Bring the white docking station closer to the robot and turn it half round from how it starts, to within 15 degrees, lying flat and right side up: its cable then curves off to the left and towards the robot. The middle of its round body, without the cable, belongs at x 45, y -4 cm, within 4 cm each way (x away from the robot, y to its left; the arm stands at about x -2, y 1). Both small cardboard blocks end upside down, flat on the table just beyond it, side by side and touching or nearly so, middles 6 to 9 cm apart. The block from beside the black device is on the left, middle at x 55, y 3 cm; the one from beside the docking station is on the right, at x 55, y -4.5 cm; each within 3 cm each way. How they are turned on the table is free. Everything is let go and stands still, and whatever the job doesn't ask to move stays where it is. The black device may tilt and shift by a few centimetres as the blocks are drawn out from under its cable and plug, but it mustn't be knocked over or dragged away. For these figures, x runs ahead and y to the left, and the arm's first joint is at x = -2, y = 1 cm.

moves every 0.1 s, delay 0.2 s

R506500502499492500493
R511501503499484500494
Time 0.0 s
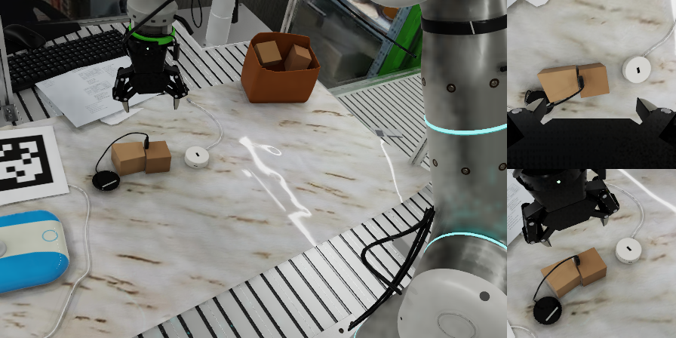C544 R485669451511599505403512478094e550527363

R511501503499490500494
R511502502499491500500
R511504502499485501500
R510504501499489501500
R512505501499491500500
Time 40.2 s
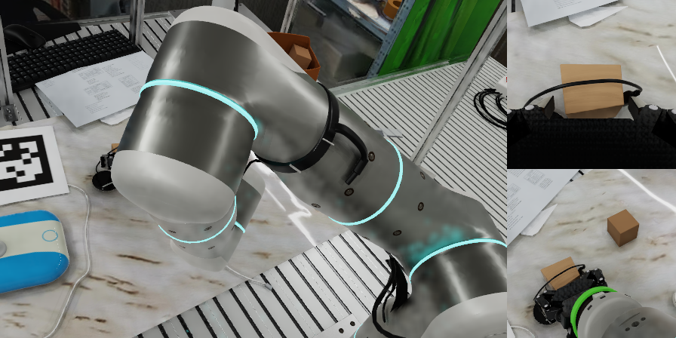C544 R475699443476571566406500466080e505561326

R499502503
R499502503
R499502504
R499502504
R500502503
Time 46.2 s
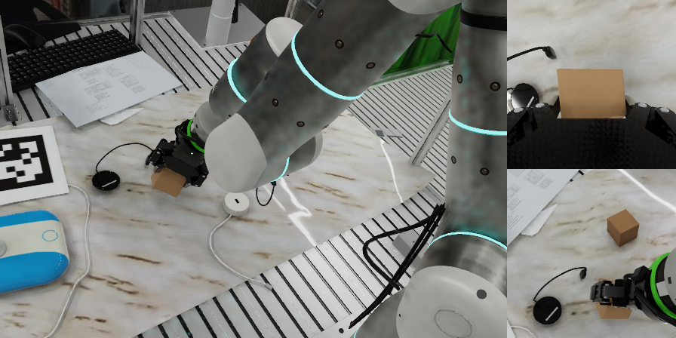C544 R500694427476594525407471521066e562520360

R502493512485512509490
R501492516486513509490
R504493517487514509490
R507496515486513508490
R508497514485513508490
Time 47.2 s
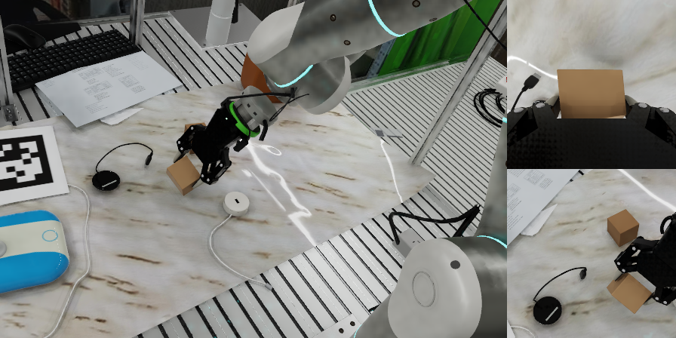C544 R507692430454588487434476571066e592524376

R509501513491508504490
R508504512494506503490
R504505508494506503490
R505507506493506503490
R505507506493506503490
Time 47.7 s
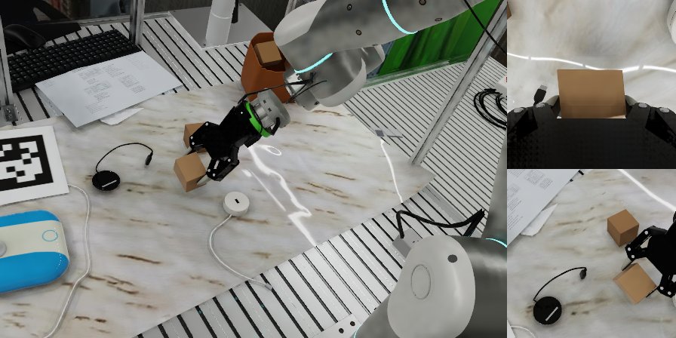C544 R510693434444580479447485584066e599528383

R504505507495505502490
R503505507497504501490e500506507
R501505505497503501490
R502506504497502501490
R502505504497502501490
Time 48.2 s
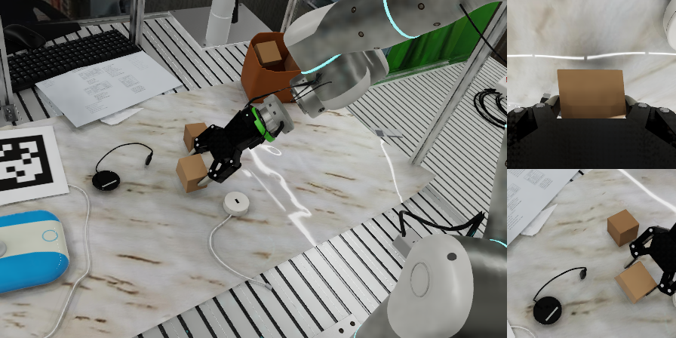C544 R511695435439576476454491588066e602532387

R502504504498502501490
R502504504498502501490
R502504503498502501490
R502504504498503501490
R502504504497502501490
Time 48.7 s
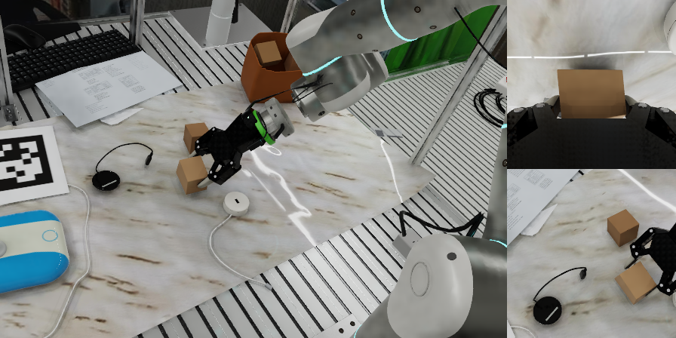C544 R512697436438574475456494590066e602535390

R502504503497502501490
R502505505498502501490
R502505504498502501490
R502504503498502501490
R502504503498502501490
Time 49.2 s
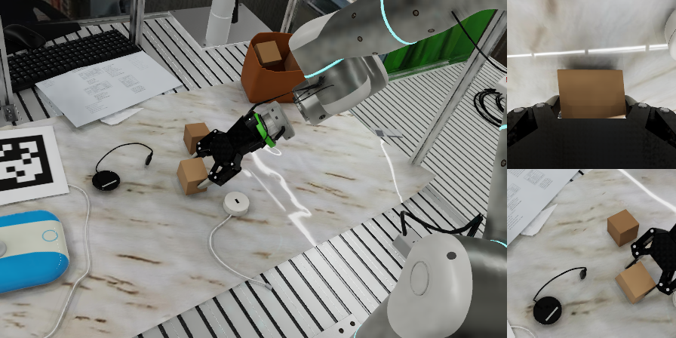C544 R512699437435572474459497591066e603537392

R501502503
R501501503
R501500502
hold
hold
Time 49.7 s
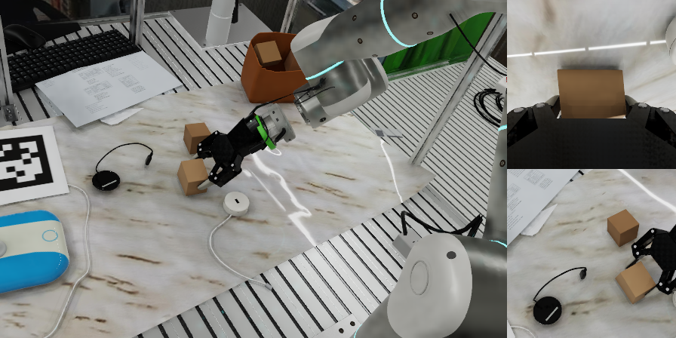C544 R512700437434571473460498592066e604538393

R500500501500501500522
R500499501500501500522
R501498501503500493522
R501496500506500486517
R496492495508498483500
R494492492508497483500
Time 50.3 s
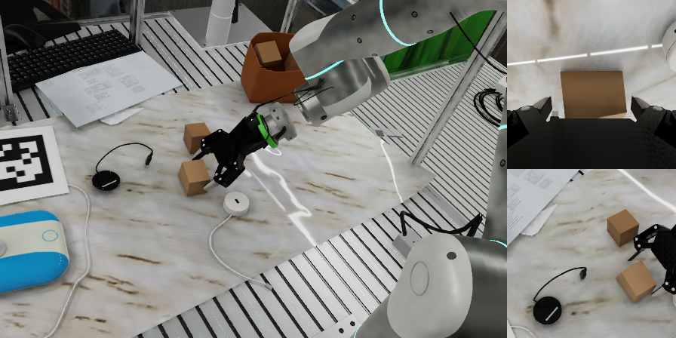C544 R514701439439575477463499593086e601536391

R496495492508496483500
R497497492508497483500
R497499492508497483500
R497501491508497483500
R498502492508497483500
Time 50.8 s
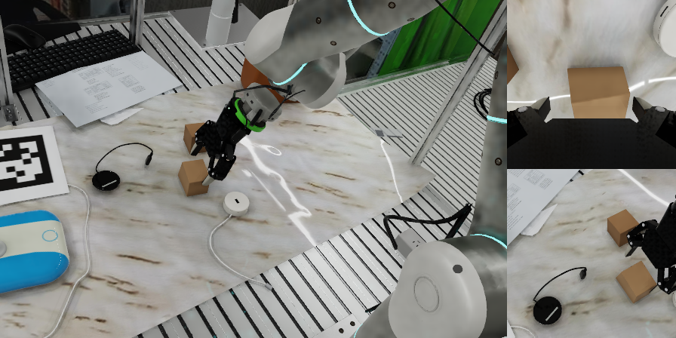C544 R514698440465593487464499593088e583526378

R499502492507496483500
R500502493507497483500
R500502496508498483500
R501503496508497482500
R501503497507497482500
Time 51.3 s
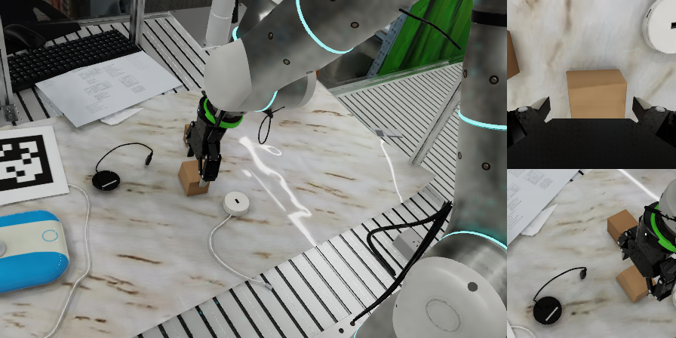C544 R513699439494600498463499593088e564523366

R501503498506497484500
R501504499506498486500
R501504499505499489500
R501504499504498490500
R501504501504499490500
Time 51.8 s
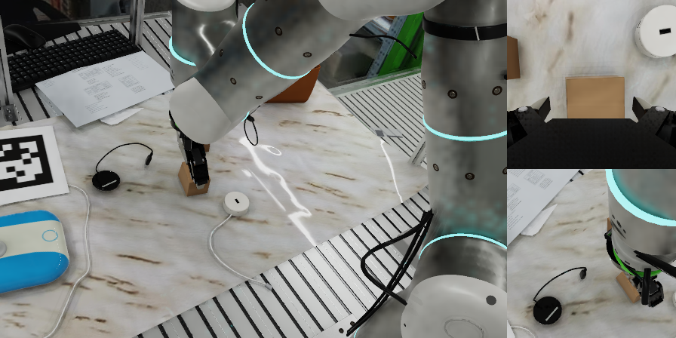C544 R513700438521597509462500593088e547525356

R498504501504499491500
R497504501504498492500
R498502501502498495500
hold
hold
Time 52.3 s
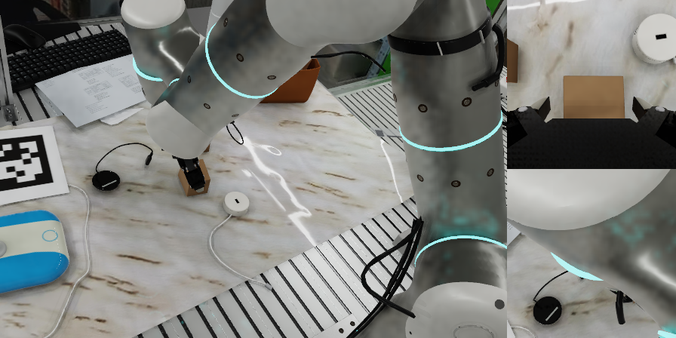C544 R514702438535592515461500592088e538529350

hold
hold
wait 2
R500500500500500500460
R501500500500500500460
R501500500500500500460
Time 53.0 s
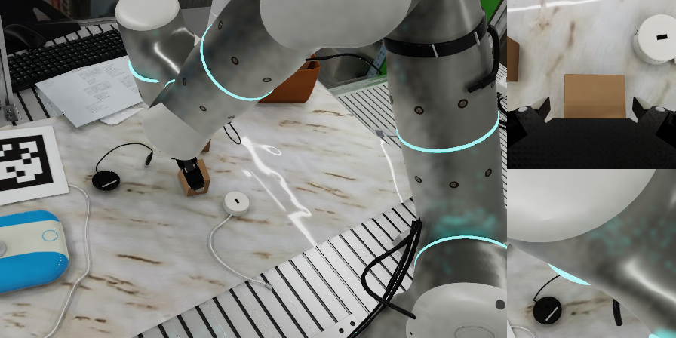C544 R514702438536592515461500592087e536530350

R501500500500500500460
R501500500500500500460
R500500500500500500460
R500494500498500506460
R500489499496500511490
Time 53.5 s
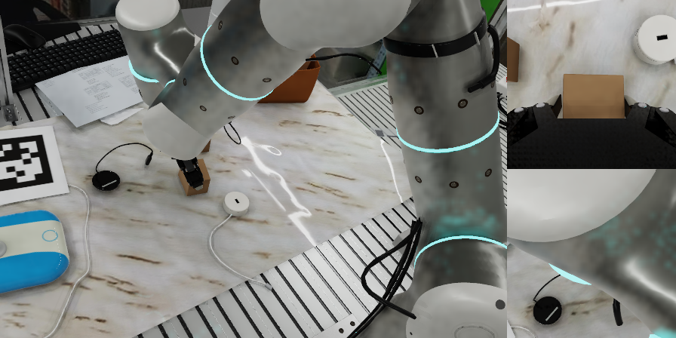C544 R514702438536592515461500592065e538529350

R503484500495503512490
R502484500493502515490
R497484501492501518490
R500487502492503519490
R498490503492503519490
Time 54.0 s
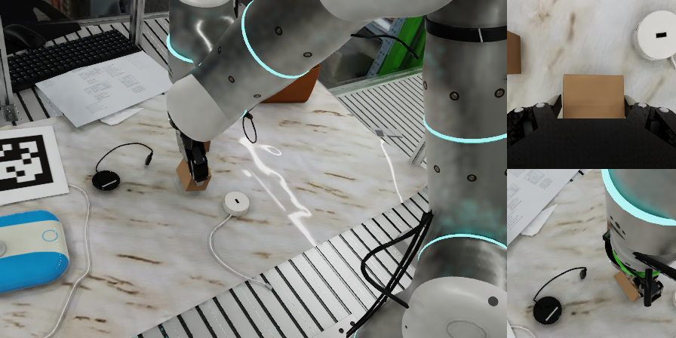C544 R513697437517598507458501591065e550523355

R496493502492503519490
R495495503492503519490
R496496504492503519490
R496496506492503519490
R497497507492503518490
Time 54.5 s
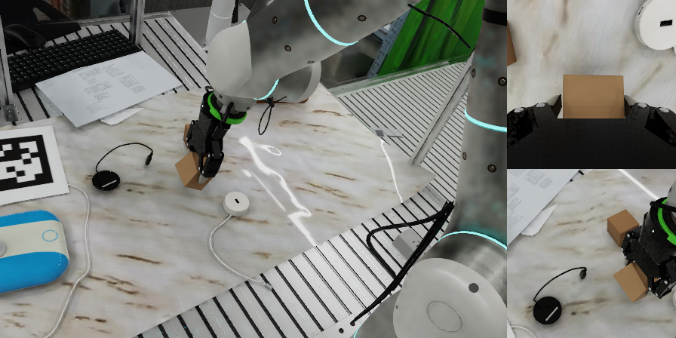C544 R513695436484599493459500591065e569521365

R498497508491503518490
R499497508491503519490
R500497510492504518490
R501499510491504518490
R500499508491503518490
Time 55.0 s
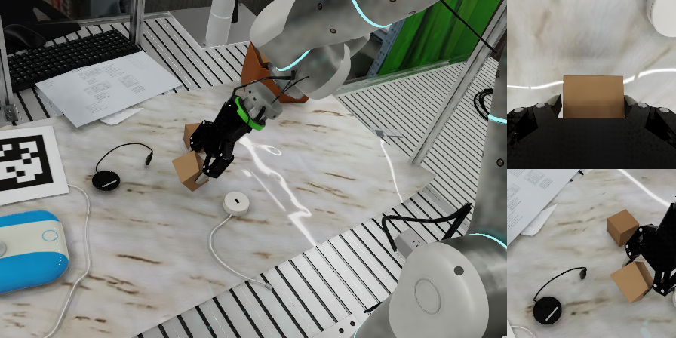C544 R511694435454586479458500591065e586525378

R502501510491503518490
R502502509491503518490
R502505509492503515490e524532530
R503508508494503512490e518530526
R502509507495502510490
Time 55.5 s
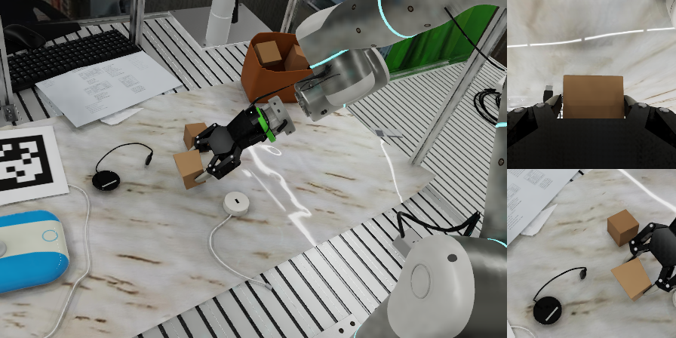C544 R510693436430564468459500591065e600537392

R502508505496501508490
R502508505497501506490
R500505504498501504490
R499504503498501503490
R498502502498501504490
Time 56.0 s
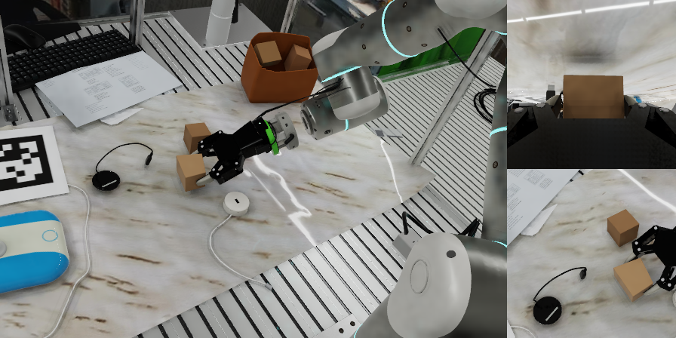C544 R511697437421551465460501592065e607548401

R498503502499501504490
R499504502499501503490
R499502501498500503490
R498501502498500503490
R499503503499500503490
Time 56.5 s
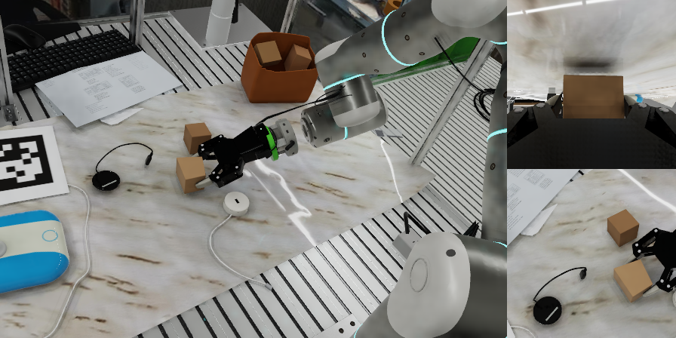C544 R510699437418546465461501592065e609553404

R499503502499500503490
R499503502499501503490
R500503502499501503490
R499502501498500503490
R499501502
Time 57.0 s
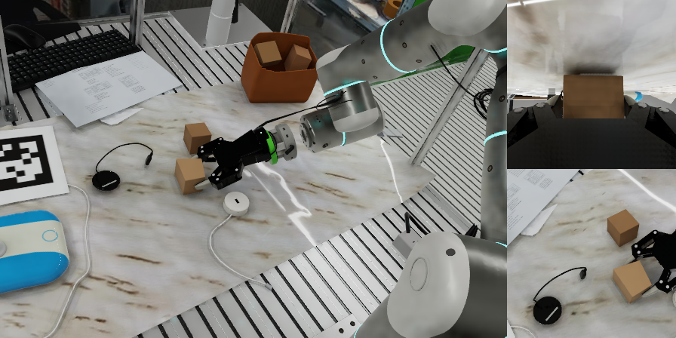C544 R510700437417542464461501592065e611558407

R499501502
hold
hold
R500498501
R500498502
R500499501
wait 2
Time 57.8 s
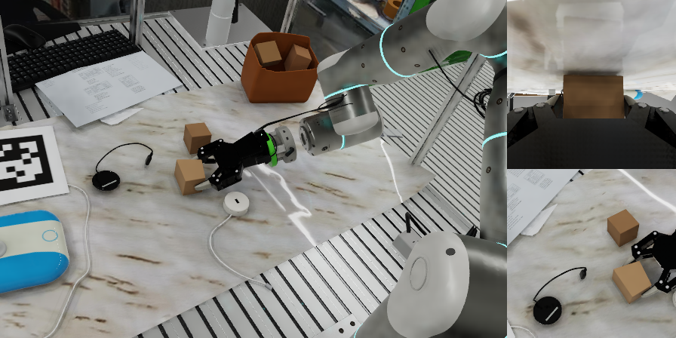C544 R510701437416539463461501592065e612561408

hold
R500499500500500500520
R500499500500500500520
R503494501500500500520
R506489503500500500515
R508487505
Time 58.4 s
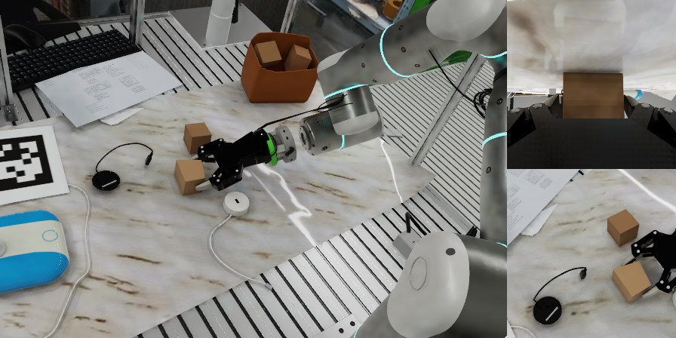C544 R510700437416539463461501592077e613561408

R508487505
R508488505
R509488505
R509488506
R508490506
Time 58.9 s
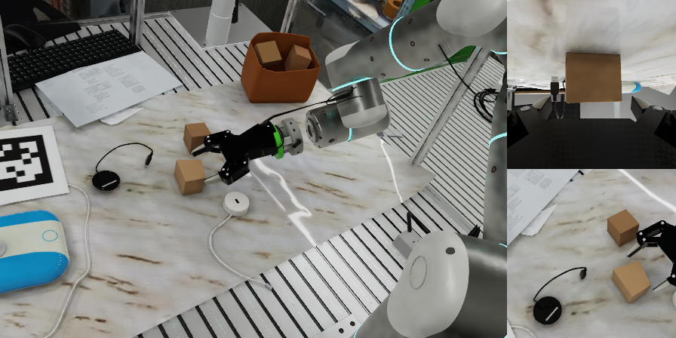C544 R513694439416539463460501592085e614557406

R507492510
R506492513
R506493516
R505495512
R503498513
